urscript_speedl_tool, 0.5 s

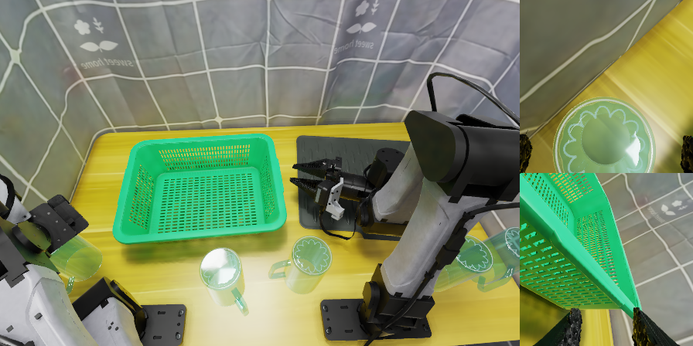R 94 491 354, -95 6 30, 9 -89 46, 34. L -364 434 178, -50 75 43, 66 0 75, 93. Camera 592, 2 81 59, 100 -2 0

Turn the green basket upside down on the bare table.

speedl(in_tool([0.021, -0.005, 0.040, 0.03, 0.16, -0.55]), a=5) # right
rq_move(164) # right
speedl(in_tool([0.105, 0.034, -0.095, -0.12, 0.07, 0.14]), a=5) # left
rq_move(0) # left
